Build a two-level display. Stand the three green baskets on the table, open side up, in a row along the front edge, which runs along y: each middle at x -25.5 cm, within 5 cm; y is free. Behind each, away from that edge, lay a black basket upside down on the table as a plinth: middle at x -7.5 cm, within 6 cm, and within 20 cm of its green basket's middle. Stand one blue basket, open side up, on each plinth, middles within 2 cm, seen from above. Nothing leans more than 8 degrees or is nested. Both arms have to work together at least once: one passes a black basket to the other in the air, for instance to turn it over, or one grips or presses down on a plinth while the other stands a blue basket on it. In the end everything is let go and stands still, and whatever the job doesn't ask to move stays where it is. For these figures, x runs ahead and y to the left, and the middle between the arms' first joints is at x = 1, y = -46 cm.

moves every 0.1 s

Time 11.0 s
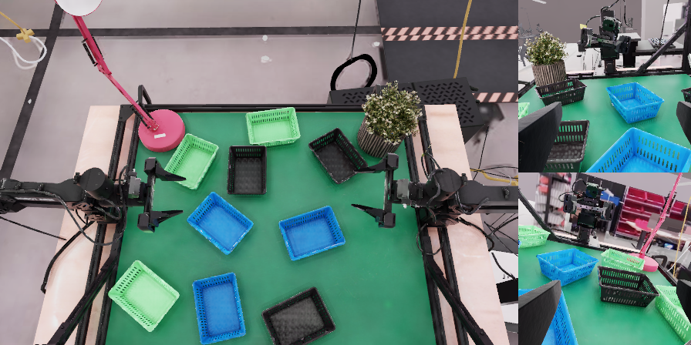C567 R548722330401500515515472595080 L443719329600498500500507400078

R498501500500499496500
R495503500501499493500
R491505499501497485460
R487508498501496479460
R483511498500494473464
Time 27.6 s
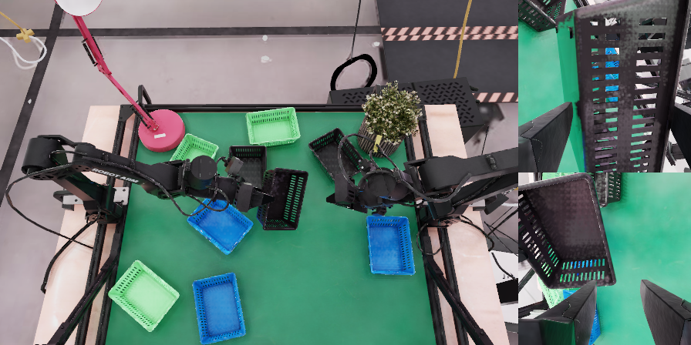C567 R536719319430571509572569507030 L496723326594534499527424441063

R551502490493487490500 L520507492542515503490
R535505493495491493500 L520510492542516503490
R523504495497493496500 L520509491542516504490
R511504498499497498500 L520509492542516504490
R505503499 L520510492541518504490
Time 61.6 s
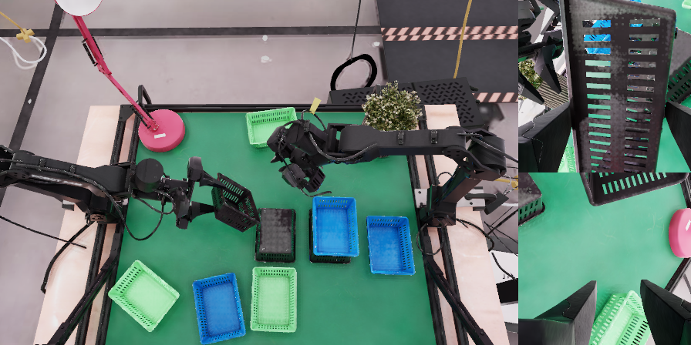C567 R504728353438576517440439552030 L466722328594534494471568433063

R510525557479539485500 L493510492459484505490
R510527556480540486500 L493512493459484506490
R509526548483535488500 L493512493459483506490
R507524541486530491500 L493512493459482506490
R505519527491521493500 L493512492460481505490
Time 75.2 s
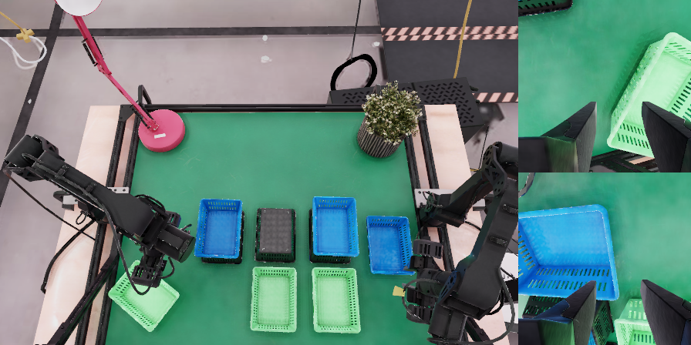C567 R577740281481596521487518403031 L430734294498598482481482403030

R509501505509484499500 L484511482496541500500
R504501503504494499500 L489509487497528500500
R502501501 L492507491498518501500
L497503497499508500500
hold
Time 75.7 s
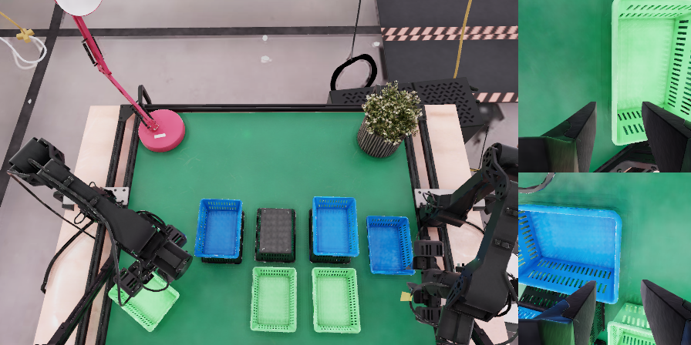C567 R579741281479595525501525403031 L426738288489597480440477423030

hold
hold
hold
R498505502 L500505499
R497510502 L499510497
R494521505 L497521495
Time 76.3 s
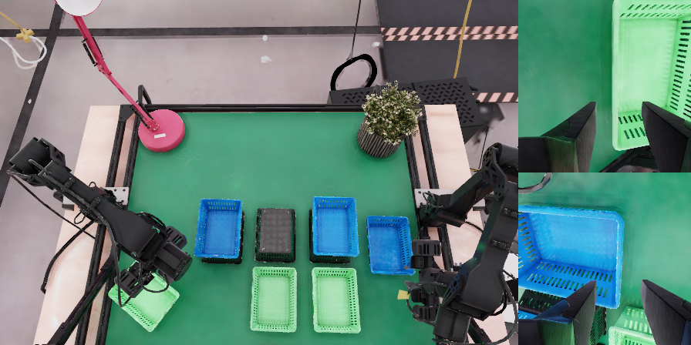C567 R578743282479595525500526403031 L426741287489597480440478423030

R491529506500499501500 L496529494
R490533508 L496535493
R491533509 L496534493
R492525507500500500494 L496527495500499501494
R495518505501500500494 L497519496500499501494
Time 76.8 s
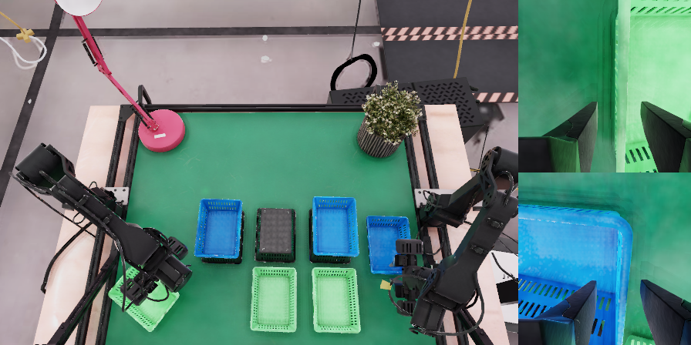C567 R574758286478595524501525403028 L424756285489597480441478423027

R498509502500500500470 L500509497500500500471
R499504502500500500473 L499504499500500500474
R499500501500500500486 L501500500500500500487
R499498500
R500490500 L501492501500498500500
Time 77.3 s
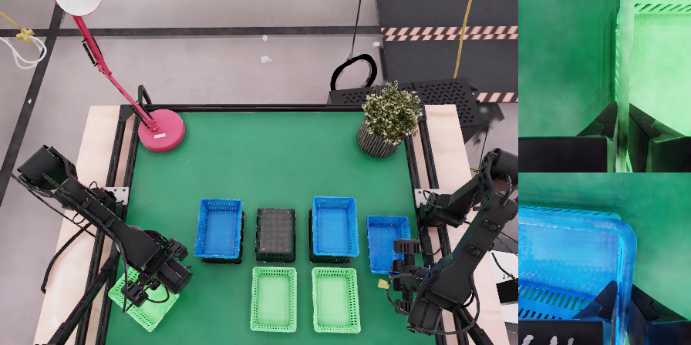C567 R574759286478594524501525403003 L423757284489597480441477423003

R500481500 L501485499
R500467500 L506479497499488499497
R500457501 L510477496499479500497
R498450501 L517481493500465500497
R496447502 L520485491500456500497
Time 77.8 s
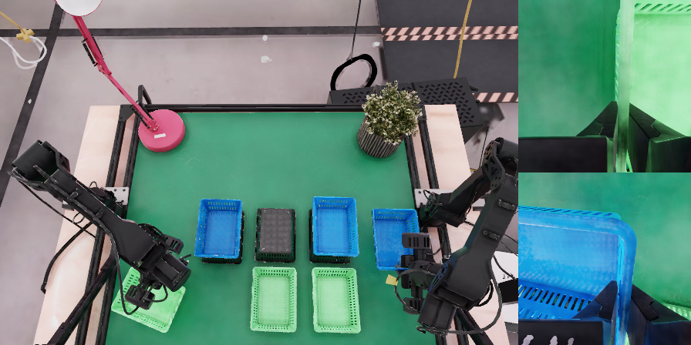C567 R573740286478595524501525403003 L427748282496597478472477407003

R484451503 L523490490499450500497
R473456505 L525493490499448500497
R456466507 L526496490499447500497
R446473508 L525497489499447500497
R438482508501500501498 L525499490499448500497
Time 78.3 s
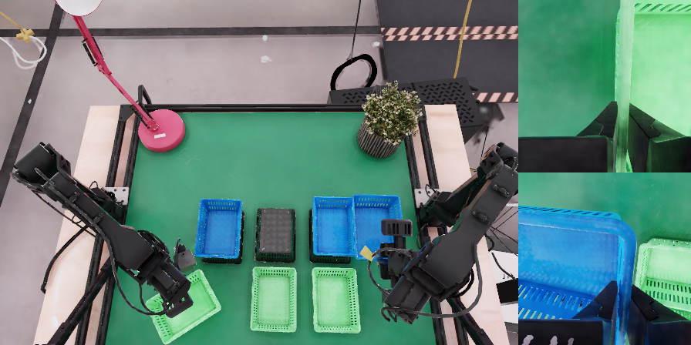C567 R557723289479595525501525403003 L435746276514598483550478416003

R436488508 L525499489498447500497
R434497509500501501498 L524502490498449500497
R433502509 L523505491499452500497
R434509508 L517510493500462501497
R436514508 L513513495500471501497
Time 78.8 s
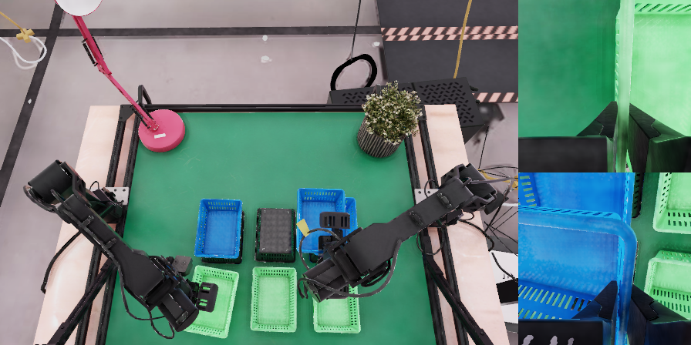C567 R521723294479595525500525403003 L446749268522598500596478485003

R441522508500500501498 L508512497500484500497
R444527507 L504510499500492500497
R456529505 L501505500
R468528503 L500503501
R483521502
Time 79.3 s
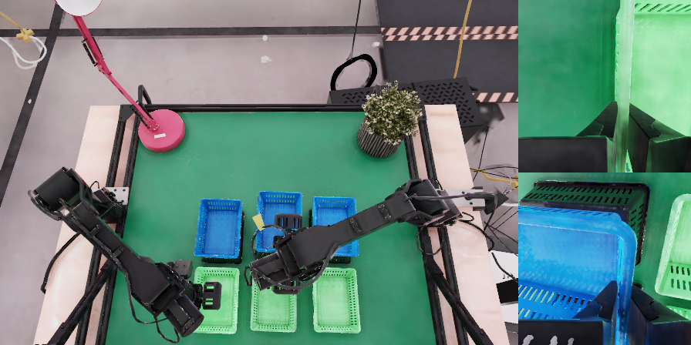C567 R499737297479595525499525403003 L448752267522598503597478495003

R492515500
R497507500
R499502501
hold
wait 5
R499502499 L500503499
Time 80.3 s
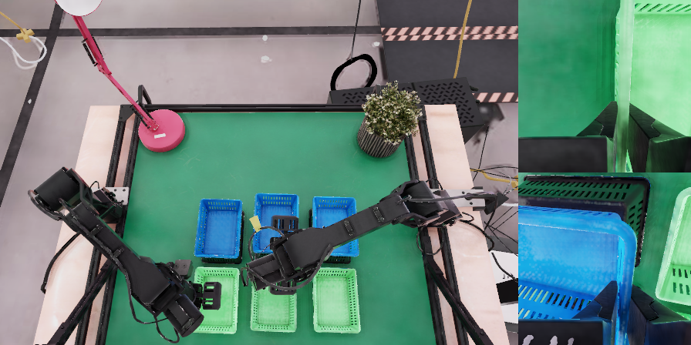C567 R498740297479595524500525403003 L448752267522598503597478495003

R500505499 L501505500
R500509500 L500509500
R500511500 L500512500
R499509500 L499510500
R500508500 L500507500
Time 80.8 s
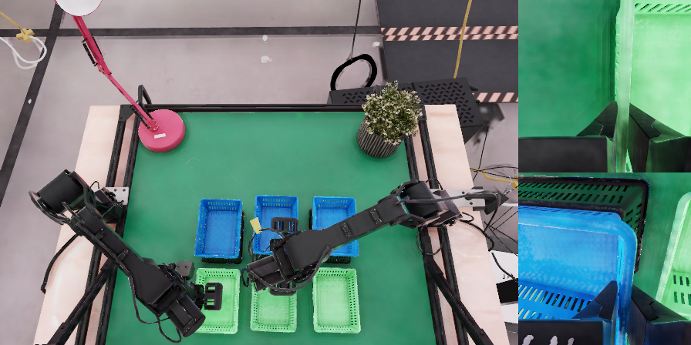C567 R498744297479595524500525403003 L448757267522598503597478495003

R500504500500501500522 L500503500500500500521
R500502500500501500522 L499501500500500500521
R502494498500500500517 L497492500500500500516
R503488496 L496484500
R508478496499502501500 L493471505499501499500
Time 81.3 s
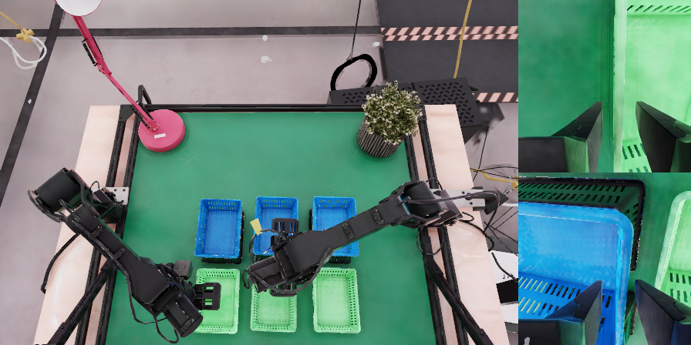C567 R499741296479595524499525403022 L447753268522597503597478495022

R513470496497505503500 L491463510498502498500
R523467500491512507538 L491458523496503495537
R531467505486519510538 L490458533495504492537
R540473512480527513525 L490461545495505489525
R545478518475532516507 L491463551495507486506
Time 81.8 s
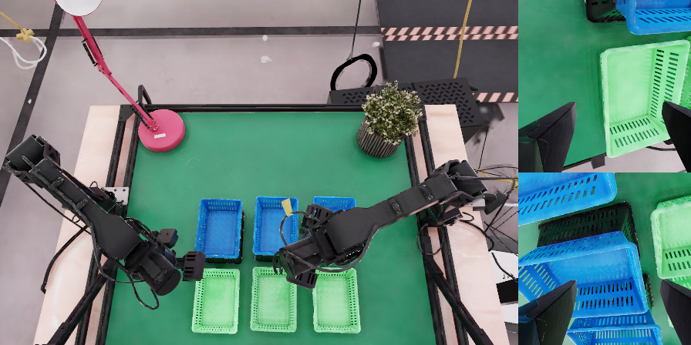C567 R514726299469594512467501406058 L443732284535594493593465491059

R548485521472535517500 L491468557497508483500
R550487521471535516500 L491470557499507481500
R551490521469533515500 L492475552501506482500
R550492522468532514500 L493479547503505483500
R545496520470528512500 L494488533503504487500
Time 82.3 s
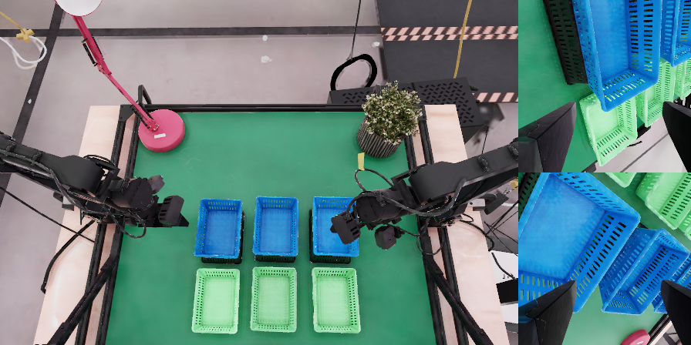C567 R540720310444583492429447453058 L439720310560579487577439482059

R539498517474523510500 L496493522502502491500
R527499511482515507500 L498497509501501496500
R519501507488510504500 L499499503
R509500504495505503500
R502501502
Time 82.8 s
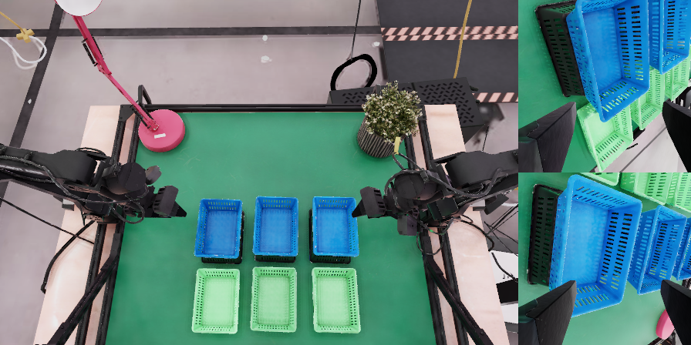C567 R551721315434574487428433483058 L438719314564576487573435480059

hold
hold
hold
hold
hold
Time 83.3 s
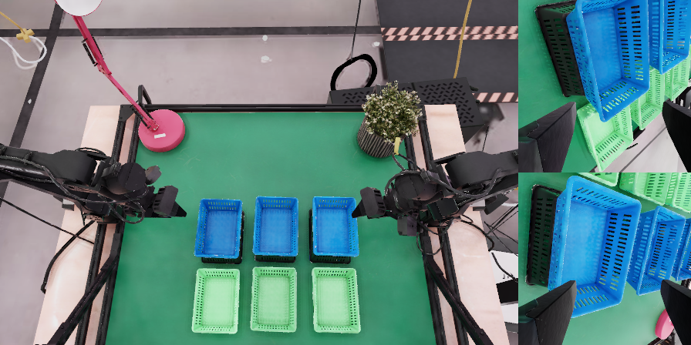C567 R551721314434574487428432483058 L438719314564576487573435480059

hold
hold
hold
hold
hold
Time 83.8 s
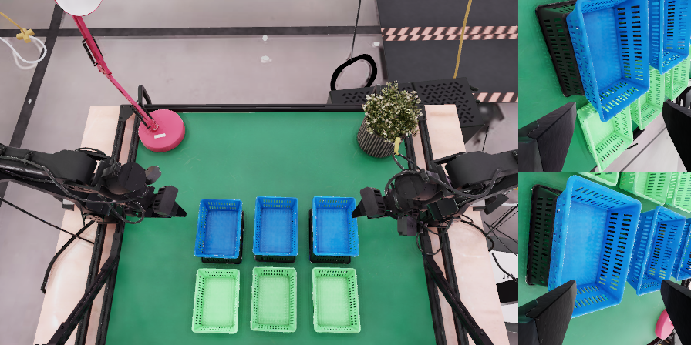C567 R551721315434574487428432483058 L438719314564576487573435480059

hold
hold
hold
hold
hold
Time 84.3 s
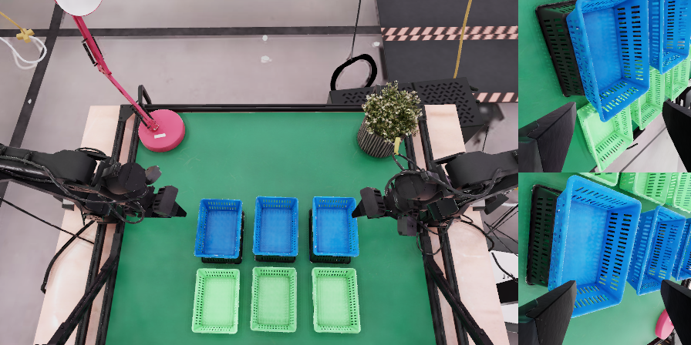C567 R551721315434574487428432483058 L438719314564576487573435480059

done
